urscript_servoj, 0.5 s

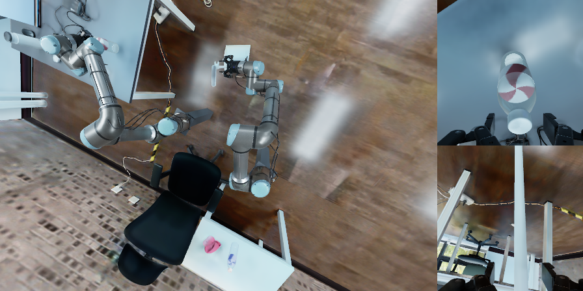R joints 118 -29 77 -148 -28 -90, 499 303 673, -34 82 -47, -87 -46 -17, 62. L joints 147 -78 92 -128 -84 -12, 229 1018 994, 14 41 -90, -94 33 0, 64. Camera 493 -72 1954, -36 7 -93, 49 -83 -25
servoj([2.0519, -0.5095, 1.3499, -2.5765, -0.4942, -1.5736]) # right
rq_move(73) # right
servoj([2.5677, -1.3681, 1.6001, -2.2340, -1.4700, -0.2138]) # left
rq_move(69) # left

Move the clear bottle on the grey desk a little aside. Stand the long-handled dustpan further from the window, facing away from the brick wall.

servoj([2.0715, -0.4800, 1.3473, -2.6868, -0.5000, -1.4775]) # right
rq_move(208) # right
servoj([2.5696, -1.3558, 1.6022, -2.2425, -1.4742, -0.2095]) # left
rq_move(198) # left
